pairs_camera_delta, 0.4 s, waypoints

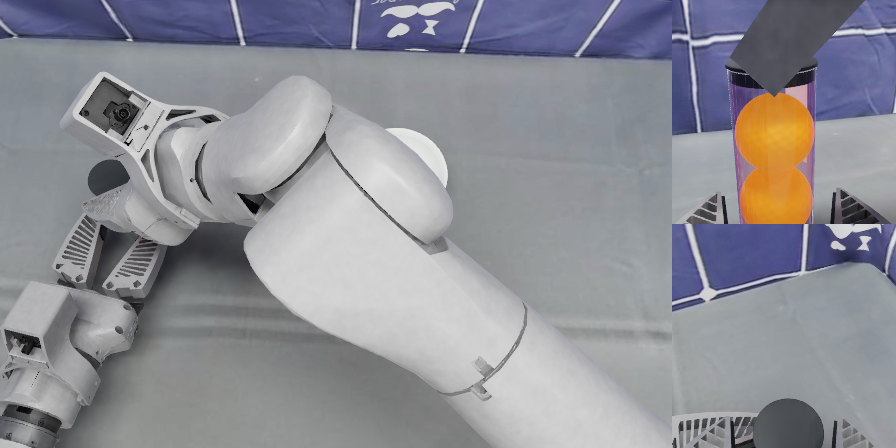R -217 -42 610, -61 -3 79, 42 -86 29, 54. L -225 -17 703, 22 -81 54, 97 21 -7, 59. Camera 710, 0 -32 -95

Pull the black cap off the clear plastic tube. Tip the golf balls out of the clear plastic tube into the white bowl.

R: position x=-5 y=-2 z=+10 rotation rx=+0.3 ry=+0.4 rz=+0.1 grip=-18 | L: position x=-1 y=-2 z=-1 rotation rx=+0.1 ry=-0.1 rz=-0.3 grip=-20
